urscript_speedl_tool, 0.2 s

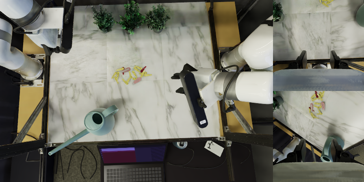R 151 655 145, -56 80 22, 37 48 -80, 48. L -289 642 294, 2 100 1, -1 1 -100, 49. Camera 967, 0 98 17, 100 0 0

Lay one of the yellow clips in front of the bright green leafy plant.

speedl(in_tool([0.228, -0.024, 0.100, -0.68, -0.04, -0.78]), a=5) # right
rq_move(186) # right
speedl(in_tool([0.135, 0.055, 0.177, -0.02, -0.02, 0.75]), a=5) # left
rq_move(192) # left
